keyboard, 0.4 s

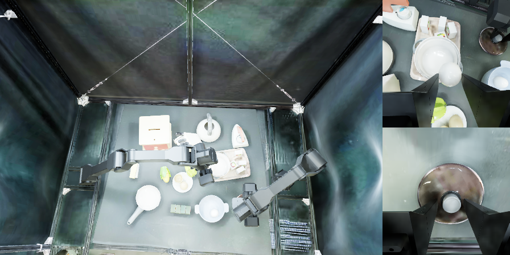R 265 1301 140, 0 100 1, 2 -1 100, 42. L 84 1202 302, 49 87 4, 22 -8 -97, 33. Camera 1329, 0 92 38, 100 0 0

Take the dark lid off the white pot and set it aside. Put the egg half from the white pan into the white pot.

R> a1 r17 x1 L> d13 f14 w15 i3 e3 l2 x3
